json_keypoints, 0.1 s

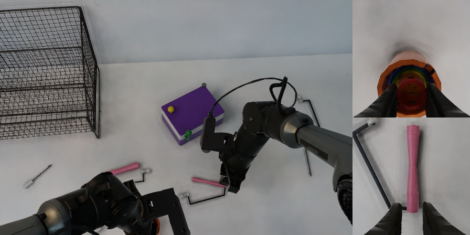R 267 -134 44, -15 22 -96, 95 -24 -21, 18. L 160 47 81, 3 -14 -99, -98 -20 0, 21. Camera 10 -6 783, 49 -3 -87, -6 -100 0
{"right": {"points": [285.2, -159.9, 159.8, 249.0, -129.4, 48.0, 284.5, -138.4, 40.3]}, "left": {"points": [157.2, 64.5, 200.1, 140.1, 43.0, 81.4, 180.7, 51.4, 81.3]}}

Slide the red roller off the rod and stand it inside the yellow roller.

{"right": {"points": [285.2, -159.8, 159.6, 249.5, -129.4, 47.7, 284.1, -138.2, 40.2]}, "left": {"points": [155.5, 77.0, 195.0, 143.6, 45.9, 78.4, 178.2, 53.3, 78.3]}}
